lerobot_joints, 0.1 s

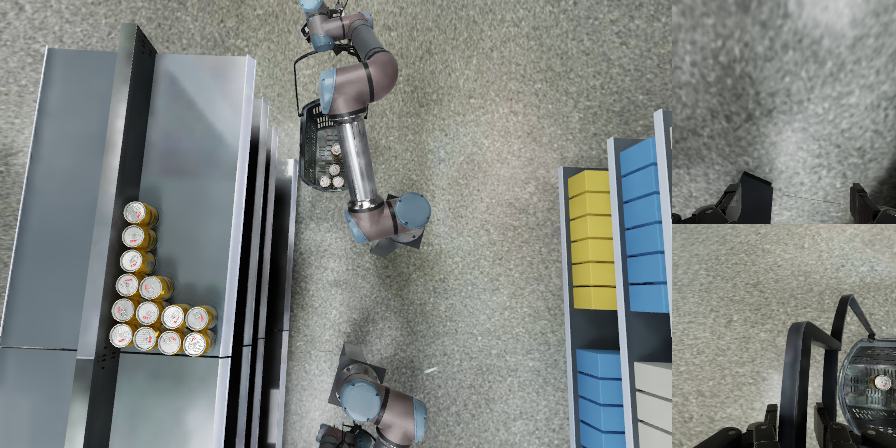R joints 31 -30 66 -134 -105 -77, 479 -972 -372, -14 -26 -96, -31 93 -21, 33. L joints 176 20 88 -178 -104 149, -50 578 -914, 21 -37 -91, 87 50 0, 88. Camera 155 28 1300, 5 -15 -99, -96 -29 0
{"right_j1.pos": 30.8, "right_j2.pos": -30.3, "right_j3.pos": 65.5, "right_j4.pos": -134.1, "right_j5.pos": -105.0, "right_j6.pos": -77.0, "right_grip.pos": 37, "left_j1.pos": 175.8, "left_j2.pos": 19.6, "left_j3.pos": 88.4, "left_j4.pos": -177.6, "left_j5.pos": -103.7, "left_j6.pos": 149.1, "left_grip.pos": 100}

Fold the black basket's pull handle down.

{"right_j1.pos": 33.2, "right_j2.pos": -44.7, "right_j3.pos": 90.4, "right_j4.pos": -143.2, "right_j5.pos": -105.2, "right_j6.pos": -73.7, "right_grip.pos": 38, "left_j1.pos": 175.8, "left_j2.pos": 19.6, "left_j3.pos": 88.4, "left_j4.pos": -177.6, "left_j5.pos": -103.7, "left_j6.pos": 149.1, "left_grip.pos": 100}
